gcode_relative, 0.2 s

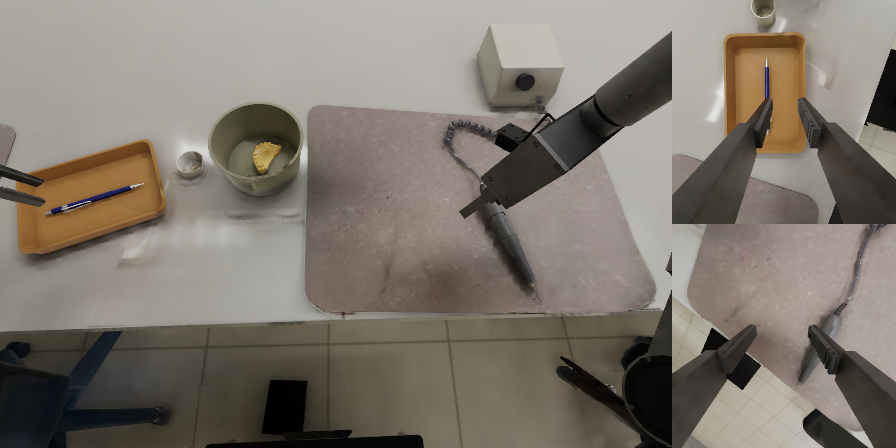R 497 -254 114, 3 25 -97, 57 -80 -19, 55. L 531 355 115, 14 -37 -92, -94 -33 -1, 26. Camera 269 -41 555, 41 -3 -91, -4 -100 1

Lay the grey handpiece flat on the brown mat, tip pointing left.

T1 G91 G1 X-4.7 Y-41.2 Z-23.9 A-5.5 B3.9 C-12.3 S54.7
T2 G91 G1 X0.0 Y0.0 Z0.0 A0.0 B0.0 C0.0 S26.4
